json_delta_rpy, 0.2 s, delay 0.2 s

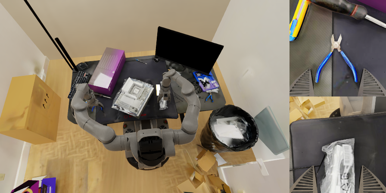R 480 -198 22, -20 2 -98, 11 99 0, 105. L 487 472 15, 0 -1 -100, 3 -100 1, 119. Camera -196 29 1476, 46 -3 -89, -9 -100 -2

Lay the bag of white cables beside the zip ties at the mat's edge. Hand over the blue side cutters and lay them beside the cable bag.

{"right": {"grip": 0.82}, "left": {"position": {"x": -0.7, "y": 0.5, "z": -0.3}, "grip": 0.93}}
